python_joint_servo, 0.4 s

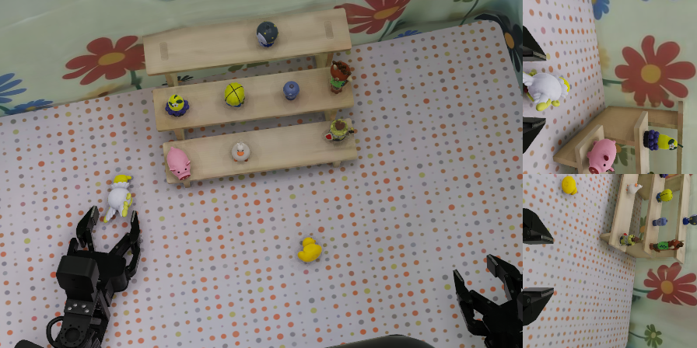R joints -22 -81 110 -121 -45 -33 -46, 230 -274 159, 79 20 -58, 25 -97 0, 44. L joints -13 37 -82 -55 56 -46 15, 419 221 32, 90 -29 -31, -30 -95 2, 56. Camera 155 35 1196, 24 -4 -97, -17 -99 0
right.servo_j([-0.390, -1.420, 1.920, -2.111, -0.791, -0.577, -0.811])
right.gripper.move(0.044)
left.servo_j([-0.235, 0.647, -1.438, -0.966, 0.985, -0.799, 0.264])
left.gripper.move(0.056)

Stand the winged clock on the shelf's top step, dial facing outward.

right.gripper.move(0.045)
left.servo_j([-0.265, 0.529, -1.406, -0.795, 1.025, -0.802, 0.182])
left.gripper.move(0.057)
